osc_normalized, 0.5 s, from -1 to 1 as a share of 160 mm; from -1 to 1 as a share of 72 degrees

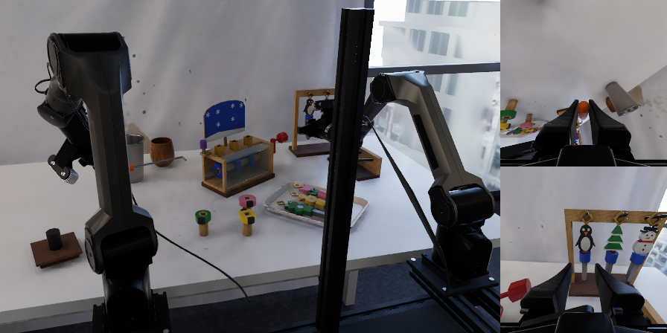R 622 -249 127, 99 4 -10, 4 -100 1, 39. L 369 346 127, 47 -29 -83, 82 51 28, 18. Camera -578 232 528, 90 -20 -40, -22 -98 0

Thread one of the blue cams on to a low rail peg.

[0.000, 0.000, 0.000, 0.000, 0.000, 0.000, 0.22, 0.042, -0.166, -0.144, -0.084, 0.083, -0.005, 1.00]
